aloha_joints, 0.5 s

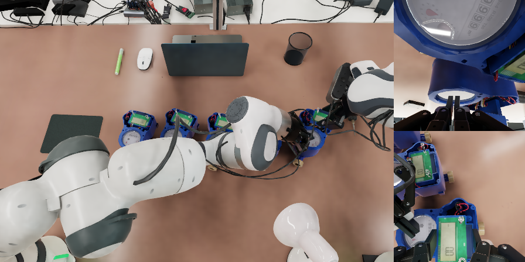R joints -2 -2 22 -148 40 154 -80, 450 -331 144, 13 34 -93, 91 -41 -2, 52. L joints -71 58 7 -69 -62 165 -113, 390 -285 118, 13 -70 -70, 98 17 0, 4. Camera 10 8 957, 42 7 -90, 5 -100 -5
[-1.233, 1.018, 0.119, -1.205, -1.089, 2.872, -1.978, 0.05, -0.039, -0.038, 0.390, -2.577, 0.691, 2.695, -1.392, 0.60]

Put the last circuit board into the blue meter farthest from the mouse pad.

[-1.234, 1.021, 0.120, -1.213, -1.086, 2.865, -1.980, 0.04, -0.038, -0.005, 0.385, -2.554, 0.710, 2.727, -1.434, 0.14]
